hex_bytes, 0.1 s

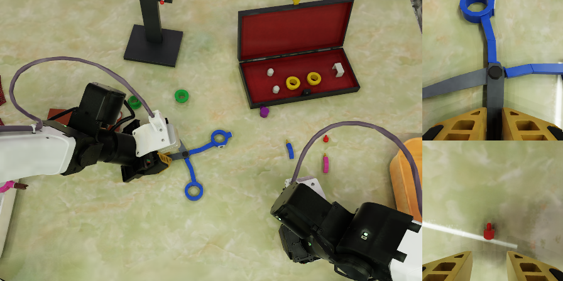R 185 673 130, -6 97 25, 97 -1 26, 27. L -67 692 284, 69 71 16, 23 -1 -97, 12. Camera 707, 3 91 42, 100 -4 0

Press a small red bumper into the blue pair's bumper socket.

800800821800800800B26800800800800800800FFF
